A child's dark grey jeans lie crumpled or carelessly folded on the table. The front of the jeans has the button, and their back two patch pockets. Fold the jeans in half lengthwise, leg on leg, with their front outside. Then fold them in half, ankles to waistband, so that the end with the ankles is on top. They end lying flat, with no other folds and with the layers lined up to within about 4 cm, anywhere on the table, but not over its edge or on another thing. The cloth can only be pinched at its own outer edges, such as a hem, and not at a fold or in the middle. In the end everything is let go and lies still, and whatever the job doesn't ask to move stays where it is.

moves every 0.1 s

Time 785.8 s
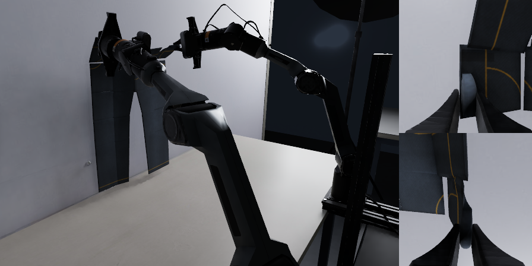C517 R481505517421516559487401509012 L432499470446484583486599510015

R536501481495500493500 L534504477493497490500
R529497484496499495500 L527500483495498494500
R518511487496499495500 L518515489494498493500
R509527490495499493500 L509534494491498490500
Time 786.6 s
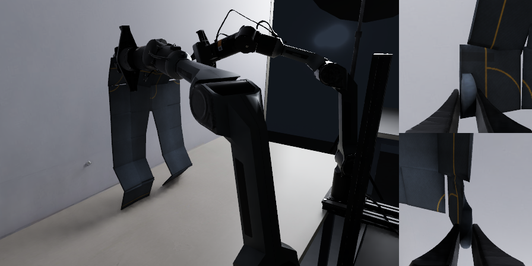C517 R492520511426536556471407520012 L443514462441509581508600494015

R518523485495499494500 L519534487491497489500
R525513479495499495500 L527524480491498490500
R531506475495500496500 L533516476492499491500
R533507473495500495500 L534514475493499492500
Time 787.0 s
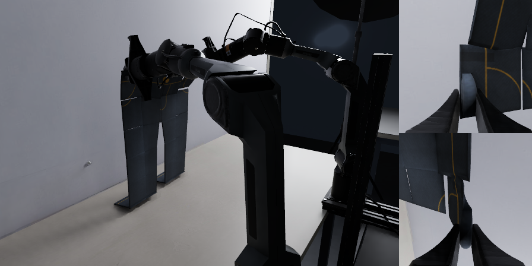C517 R500525506428543554465410525012 L452521456442522579519597487015

R534512474495500495500 L533518475493499492500
R534516475496500494500 L532523475492499492500
R524513483497500495500 L521519483493499494500
R523515484497500495500 L520521483493499494500
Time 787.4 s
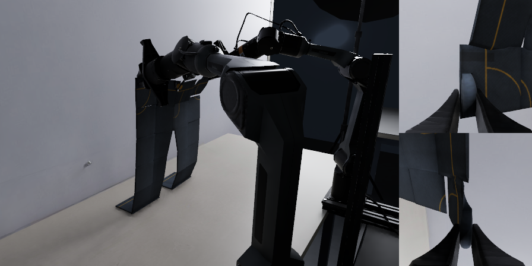C517 R509528498430550551460413529012 L462525449445530578526595482015

R524519484497500494500 L522525482492499493500
R526521483496501494500 L524527481492499492500
R527522481496501494500 L526528480492498493500
R529523480497500494500 L527529479493498493500
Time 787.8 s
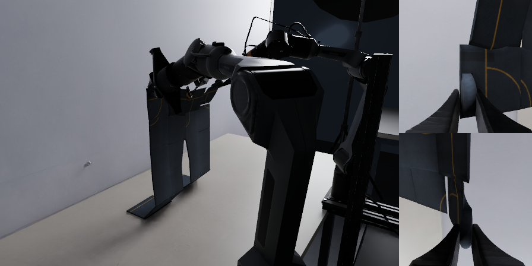C517 R517535493434556549455417534012 L471532443448539576533591476015

R524518484498500495500 L522524482494498495500
R526518484498500495500 L522523481495498496500
R528518482498500495500 L525523479495499497500
R531519481498501495500 L527524477495499496500
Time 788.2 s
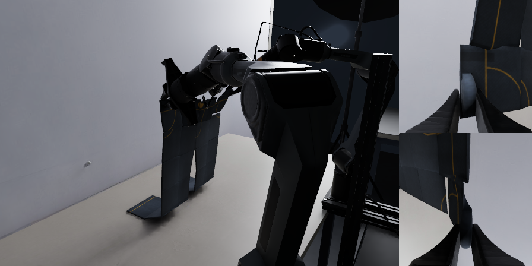C517 R526540486436561547450421536012 L480538436450544575538588473015

R529524482498501495500 L525528478494498496500
R527528484497501495500 L523532479494498496500
R525531485497501495500 L521535480494498497500
R523534487497501493500 L519538481493498496500
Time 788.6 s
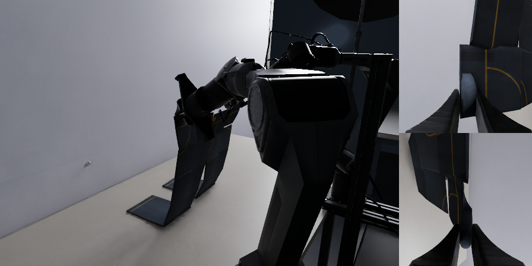C517 R534549480440567544447425540012 L489547430453550573543585469015

R521535489496501492500 L517539482493498495500
R519537489496500491500 L517541483492498493500
R522537487495500491500 L519539481492498493500
R525537484494500491500 L522537480492498493500
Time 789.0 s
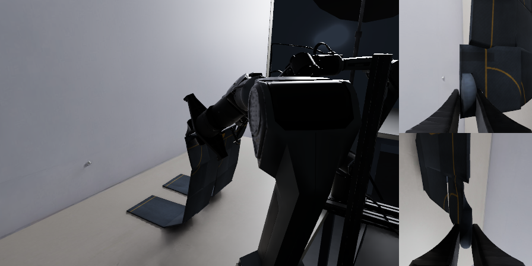C517 R540560477446574541440432543012 L496559425457558570549580464015

R526535483494500492500 L522534479492498493500
R521527487495501493500 L516526483493497495500
R518524489496501494500 L513523485494497496500
R516521491497500495500 L512521486495497497500
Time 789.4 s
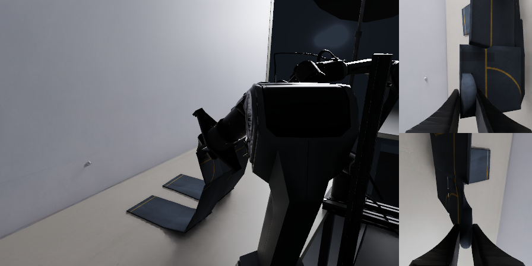C517 R546568472451579537436439547012 L503567420461564567554574461015

R516520492498500495500 L511520486495498497500
R514517493498500495500 L508517488495498498500
R512515494498500496500 L505513490495498499500
R511513495498500496500 L504512491495498500500
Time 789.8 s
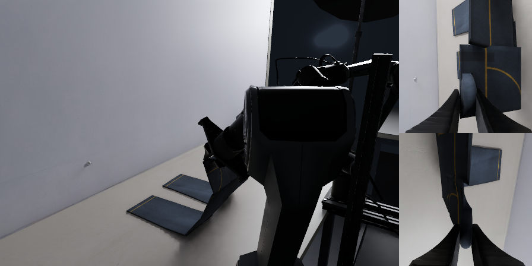C517 R549572470454582535434442548012 L507571417464566565557571459015

R510512496499500497500 L503511491496498500500
R509511496499500497500 L503511491496498499500
R509510496499500497500 L502511492496498500500
R509510496499500497500 L502510492496498500500
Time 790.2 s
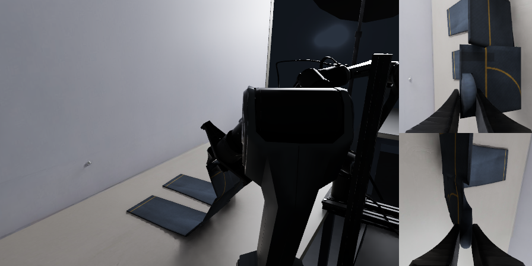C517 R551575469456583533433444549012 L509573416465568564558570458015

R508508497 L501509493496498500500
R507507499 L499507494497498501500
R506505500 L498505495497498501500
R505504500 L497505495497498501500
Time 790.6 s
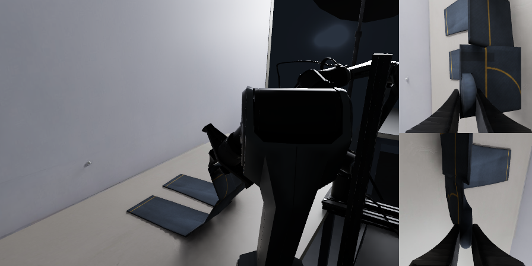C517 R551576468456584533433445550012 L510574415465569564559569458015

R505504500 L496504496497498501500
R505504500 L497504496497498501500
R504503500 L497503497497498501500
R502502500 L498503498
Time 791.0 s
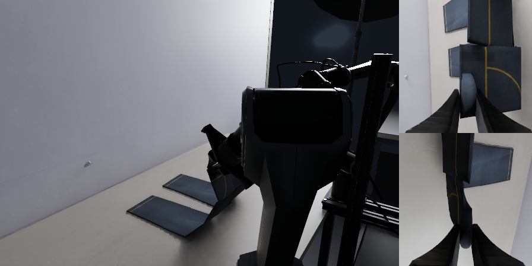C517 R552576468457584533432446549012 L509574414464569562559569458015

L499502499
hold
hold
hold
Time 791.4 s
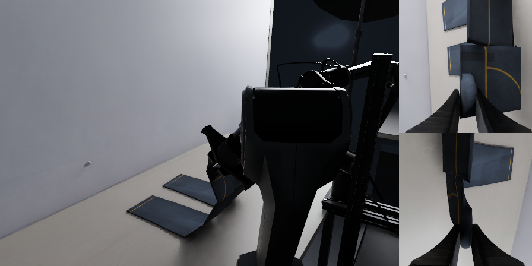C517 R552577468457584533432446549012 L509575414463570561559568457015

hold
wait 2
R509510494 L504513499
R519519486 L508527498
R525525482500501499500 L511539496
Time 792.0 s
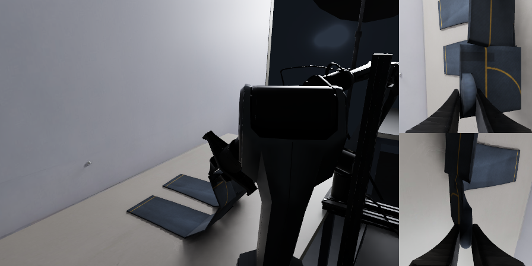C517 R556581465457585532431447549012 L510580413463571560560568457015

R518517488 L508530498
R516519490 L510527499500502499500
R516524489500501500500 L512529499499503498500
R519531487 L514535497499502497500
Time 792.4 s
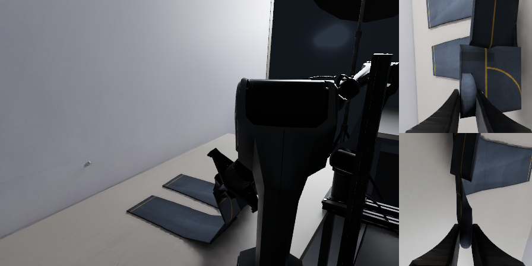C517 R563589460459585533431448550012 L513590412464572559561566457015

R518534486499500500500 L512539497498502496500
R516535486498500500500 L510540498497502495500
R511531487 L509535499497502495500
R510532487498500500500 L507534500497502495500
